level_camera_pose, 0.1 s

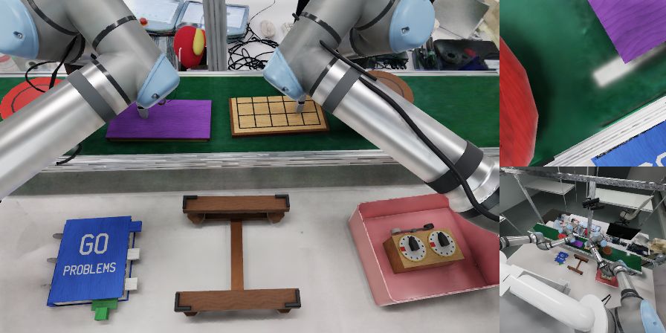R 134 598 585, -24 92 -31, -38 21 90, 82, tips -31 82 209, -28 178 208, -24 122 123, -45 121 109, -64 116 91. L -214 600 554, 28 92 -29, 28 21 94, 79, tips 37 83 204, 31 176 204, 26 121 120, 47 120 105, 66 113 87. Camera 623, 4 85 53, 100 -5 0
R534650396476592469462521590082t500500500i500500500m500500500r500500500l500500500 L447650388528592471528521594079t500500500i500500500m500500500r500500500l500500500

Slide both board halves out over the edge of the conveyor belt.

R534649397476592469462520590079 L447650388528592471528521594077
